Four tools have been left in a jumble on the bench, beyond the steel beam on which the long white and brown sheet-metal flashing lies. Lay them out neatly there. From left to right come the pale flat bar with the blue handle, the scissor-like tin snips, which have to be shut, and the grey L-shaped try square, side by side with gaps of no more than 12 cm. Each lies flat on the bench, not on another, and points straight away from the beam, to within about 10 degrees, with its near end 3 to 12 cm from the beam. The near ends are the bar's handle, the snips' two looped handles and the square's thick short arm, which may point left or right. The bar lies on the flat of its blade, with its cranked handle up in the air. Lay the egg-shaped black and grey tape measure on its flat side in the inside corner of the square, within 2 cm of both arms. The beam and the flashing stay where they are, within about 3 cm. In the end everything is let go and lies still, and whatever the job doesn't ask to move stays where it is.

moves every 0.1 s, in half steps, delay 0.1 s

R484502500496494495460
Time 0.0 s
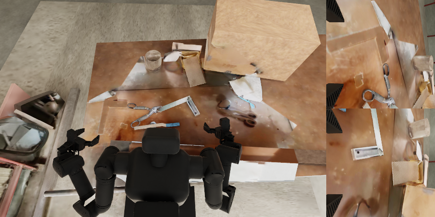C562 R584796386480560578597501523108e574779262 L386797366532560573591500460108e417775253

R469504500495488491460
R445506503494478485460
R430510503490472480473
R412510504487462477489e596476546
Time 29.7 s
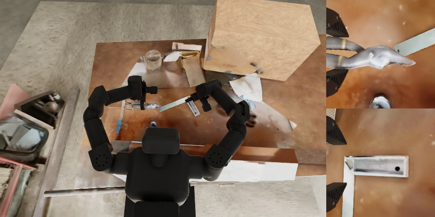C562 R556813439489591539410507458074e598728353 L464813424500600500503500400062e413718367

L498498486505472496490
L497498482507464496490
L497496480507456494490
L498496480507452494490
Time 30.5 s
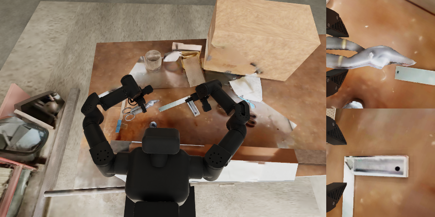C562 R556813439489591539410507458074e598728353 L462812417503599510557506418062e407731363

L483500484500430492490
L483502476495424491490e453510472
L480504474492418492490e445504467
L466508474489414497490e444506464
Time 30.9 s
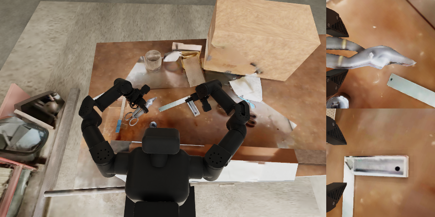C562 R556813439489591539410507458074e598728353 L462812415506599512582502442062e402734359

L461516471484420500490e451512466
L474524466484436500490
L492528471487448499490
L496530472487452499490
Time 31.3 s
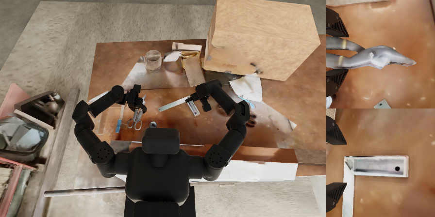C562 R556813439489591539410507458074e598728353 L456815411502600505600499491062e394736354

L497552480489470499490
L500572485494486500490
L500566492496494501490
L504550491e509508504
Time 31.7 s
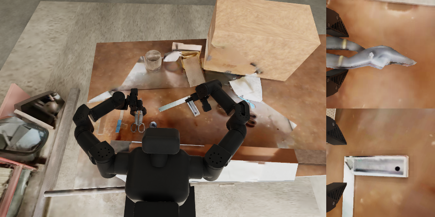C562 R556813439489591539410507458074e598728353 L455827408501600501600499506062e394740352

L505534495e505502505
L501524498
L504512499499498498519
L503506497499500498519
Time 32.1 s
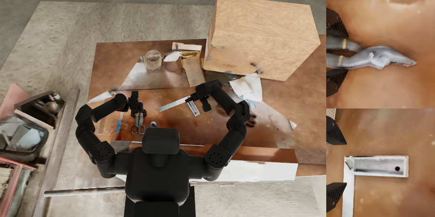C562 R556813439489591539410507458074e598728353 L455832408501600501600499506064e395741352

L503504497500500500515
L500506494498500501507
L500506494
L500506494
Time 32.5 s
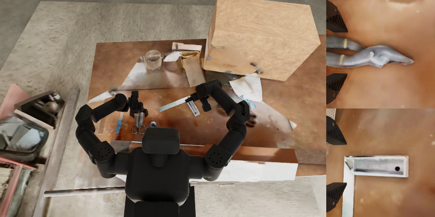C562 R556813439489591539410507458074e598728353 L455831409502600501600498506079e395741352

L502506493
L502506493
L502506493
L500504494
L500504494
L500504494
L500504494
L500506494
L501504496
L501502498
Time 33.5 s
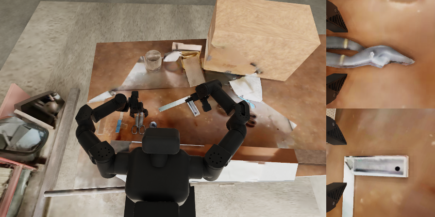C562 R556813439489591539410507458074e598728353 L455832408502600501600498506079e395741352

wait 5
L499478498
L499454498
L485424504
L471406506
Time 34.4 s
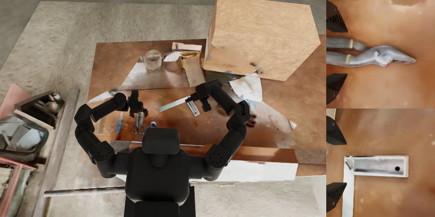C562 R556813439489591539410507458074e598728353 L455824407501600499600499505079e392738351

L429416505504500499528
L398434499504500499528
L379446496502498501522
L385446497502500499509
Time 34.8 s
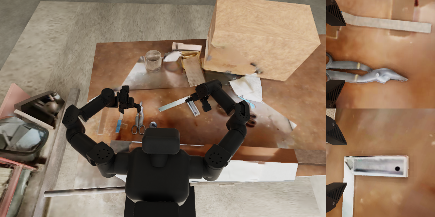C562 R556813439489591539410507458074e598728353 L436810406502600500600498505106e383731344

L387448498
L390452500
L413462499
L432468500
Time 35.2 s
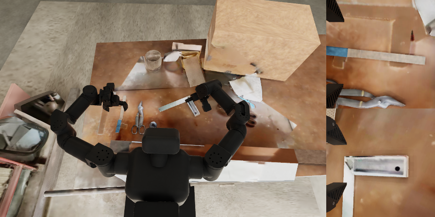C562 R556813439489591539410507458074e598728353 L417801405502600500600498505108e376726337

L467482501e492480492
L488492503e498486499
L496498501
hold
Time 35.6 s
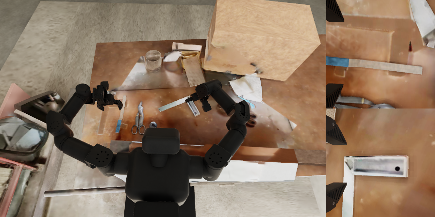C562 R556813439489591539410507458074e598727353 L411798405502600500600498505108e374723335

hold
Re505472503
Re506442507
R511496501e503426510
R513494503e494424510
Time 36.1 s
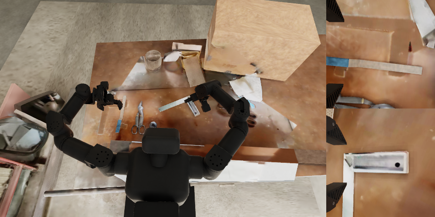C562 R555813438488591539409506458074e597719354 L411798405502600501600498505108e374723335

R513494503e487426512
R511494501e478428512
R511496501e472432512
R509496502e464436512
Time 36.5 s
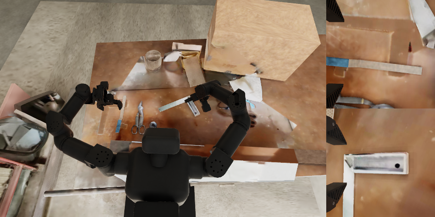C562 R555813439488591539409506458074e593705356 L411798405502600501600498505108e374723335

R509496502e458438512
R511496501e451442511
R513498501e451450511
R511498501
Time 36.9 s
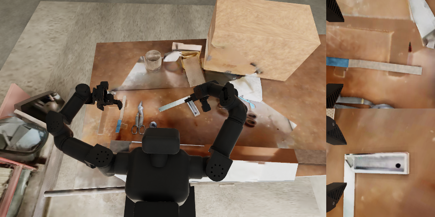C562 R555813439488591539409506458074e586696359 L411798405502600501600498505108e374723335

R508498500
hold
hold
hold
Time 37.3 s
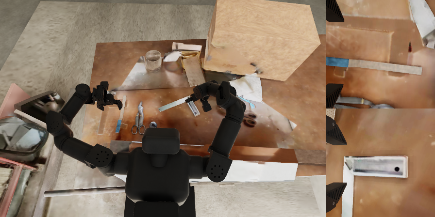C562 R556813439489591539410508458074e583693359 L411798405502600501600498505108e374723335

R498500499499512504500
R500500500496522509500
R500500500496534516500
R502502501495542518500
R500504500493544521500
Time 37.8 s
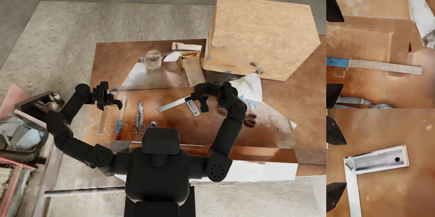C562 R556813438489591539402497480074e586695358 L411798405502600501600498505108e374723335

R500504500493546521500
R502504501493548521500
R500504500493548521500
R499504496493546521500
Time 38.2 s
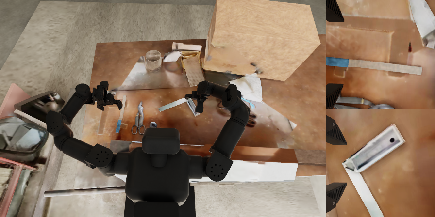C562 R556813439489592539402484512074e591698357 L411798405502600501600498505108e374723335

R499504496493546521500
R499504496493548519500
R497504497491546519500
R495504495491546521500
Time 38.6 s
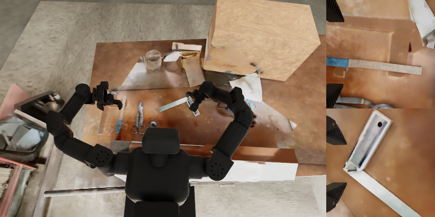C562 R556813439489592537418470550074e596701354 L411798405502600501600498505108e374723335

R499504498493548521500
R496506495493546519500
R496506495493546519500
R495504495493546519500
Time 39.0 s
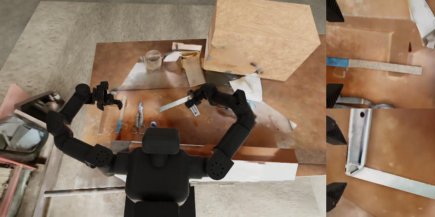C562 R556814439490592537446464576074e599703353 L411798405502600501600498505108e374723335

R497504497493546519500
R495502497493546521500
R495502497493548521500
R495502497493548519500
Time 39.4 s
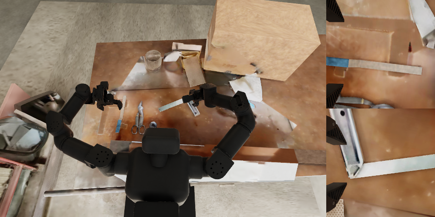C562 R557814439490593536483463591074e600706352 L411798405502600501600498505108e374723335

R493502498493546519500
R496502499493546519500
R498504499493548519500
R499502502495548518500
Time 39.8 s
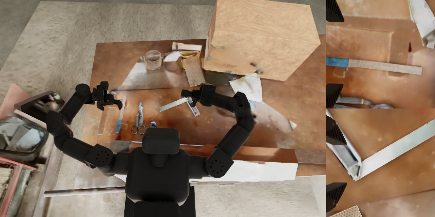C562 R556815438490593535521468592074e600709353 L411798405502600501600498505108e374723335

R497502503495548518500
R499502502493548519500
R498502501493548519500
R499502502494548516500
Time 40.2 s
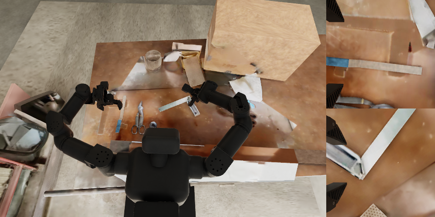C562 R556815438490594534556477580074e599713354 L411798405502600501600498505108e374723335

R497502503494548516500
R497502503493548519500
R498502501493548519500
R501504502494548516500
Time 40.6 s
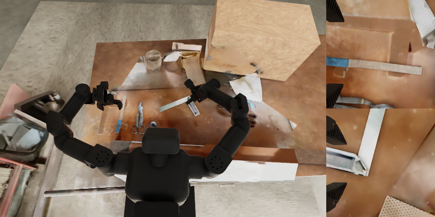C562 R556815439490594533580488559074e598717354 L411798405502600501600498505108e374723335

R501504502492548517500
R501504502493548519500
R499502504495550518500
R502504501494550516500
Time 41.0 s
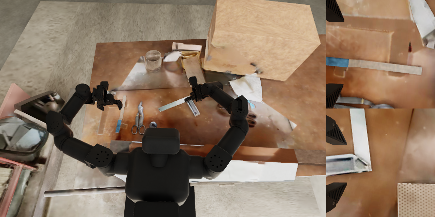C562 R555816439490594531597503522074e598722354 L411798405502600501600498505108e374723335

R502506499494550516500
R502506499492550517500
R502506499492548517500
R502504501494548516500
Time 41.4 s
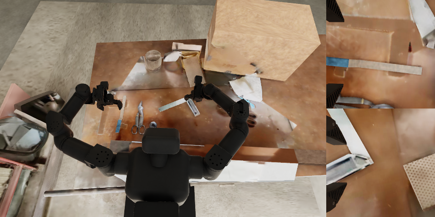C562 R556816439490595530598515485074e599726352 L411798405502600501600498505108e374723335

R502504499494550516500
R499506496494550516500
R497506497494548516500
R499506496492548517500
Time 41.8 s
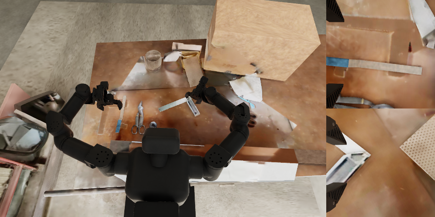C562 R556817439491595530583524450074e601730349 L411798405502600501600498505108e374723335

R499504498492548517500
R500502500494550514500
R498504499494550514500
R493504498496526509500
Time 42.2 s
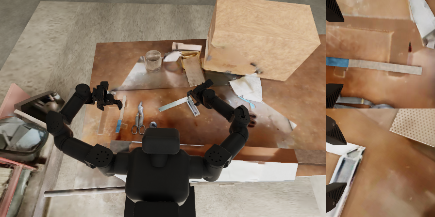C562 R557817439491595528556528422074e601733348 L411798405502600501600498505108e374723335

R495502497499506504500
hold
hold
R502502501497522505500
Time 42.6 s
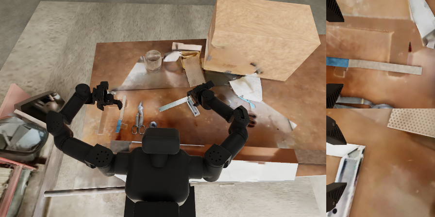C562 R556817439490596528554529421074e601735348 L411798405502600501600498505108e374723335

R502502501495544512500
R495504497494548514500
R495504497492548515500
R495502497492548517500e477542498
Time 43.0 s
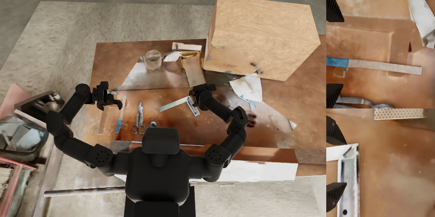C562 R557818439491596527525529408074e599738348 L411798405502600501600498505108e374723335

R496502499494548516500e472548497
R495508497492550517500
R495506497492550515500
R496502501494550514500
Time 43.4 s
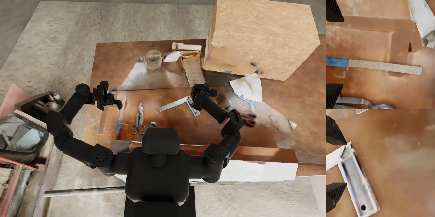C562 R557818438490596526482524404074e593745349 L411798405502600501600498505108e374723335

R496504501494550514500e456536506
R498504501494550514500e450538506
R495508495492550517500
R497506497492550515500
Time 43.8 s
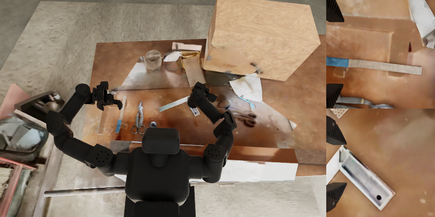C562 R557819438489596525447516417074e584750351 L411798405502600501600498505108e374723335

R498502501493552512500
R496502501494550514500
R494500502494550514500
R498510501493546512500e441510512
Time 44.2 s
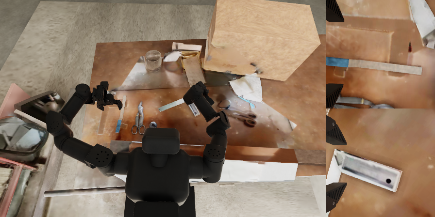C562 R557819438490596524422508438074e576751353 L411798405502600501600498505108e374723335

R496518499493540512500e442510508
R494540493494524510500
R497548497497510505500
R499544496498504501486
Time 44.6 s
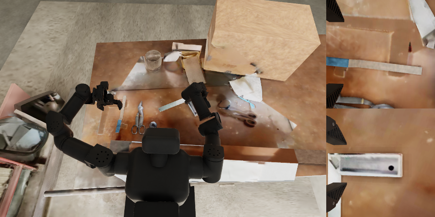C562 R557825439489596524410500457074e566753355 L411798405502600501600498505108e374723335

R499536496498502501486
R499520498500500500460
R501508496500500500466
R499502498500500500476
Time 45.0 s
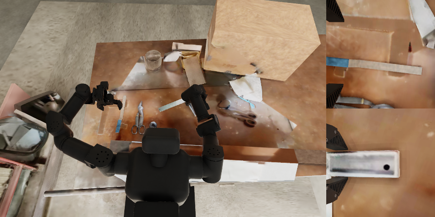C562 R556829438489597524409500458050e565755354 L411798405502600501600498505108e374723335

R502502499500500500480
R502498499500500500480
R502496499500500500480
R502482499
R500468500
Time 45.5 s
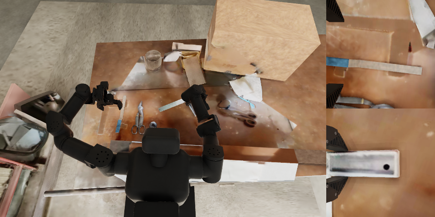C562 R556829438489597523409500458050e565755354 L411798405502600501600498505108e374723335

R502446506
R502434508
R505430509
R495438504
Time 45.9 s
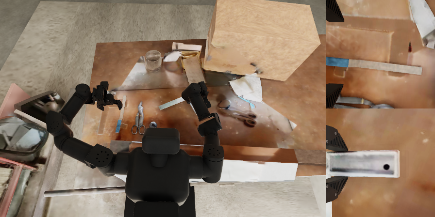C562 R557817437489597523409500457050e566753355 L411798405502600501600498505108e374723335

R497464505
R502486506
hold
hold
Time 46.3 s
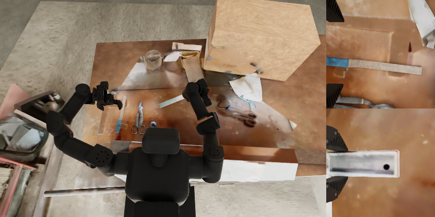C562 R556812438489597523409500457050e564752356 L411798405502600501600498505108e374723335

R501496502
R501496502
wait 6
R496500501499490498490
R494500500498480494490
R489498499500468492490
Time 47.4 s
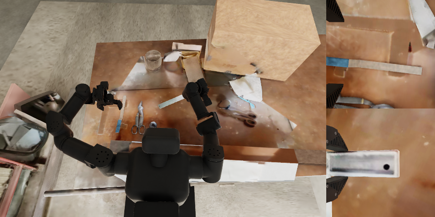C562 R556812438489597523411501454050e565752356 L411798405502600501600498505108e374723335

R484496500499458490490
R479500500499448488490e537492498
R477500498501444487490e543488498
R484492502502442485490
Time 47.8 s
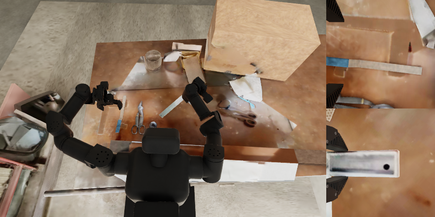C562 R551812438489598518435507424050e570752355 L411798405502600501600498505108e374723335

R481494499501440487490
R478496496499442490490
R480496495499442490490
R479496493499442490490e536472502
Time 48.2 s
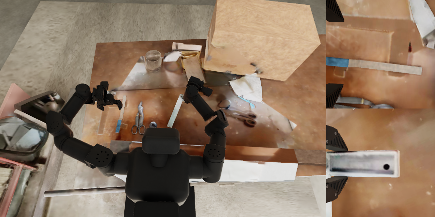C562 R547811437491599513475510404050e577749355 L411798405502600501600498505108e374723335

R479496491502442491490e539466506
R486494494503442489490
R483496492499442490490
R480498487500440492490
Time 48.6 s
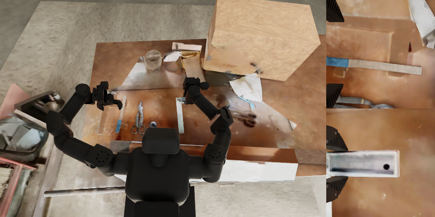C562 R542811435493599509518510402050e582744355 L411798405502600501600498505108e374723335

R482496486500442494490e521464507
R483498484500442494490e517460510
R486494485500442492490
R484496481500442492490
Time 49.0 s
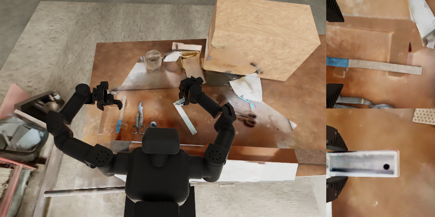C562 R538811431495600505559508420050e585739356 L411798405502600501600498505108e374723335

R484498480500442492490
R483498476498442494490
R484500473498444494490e497466513
R481500470498442494490e496464514
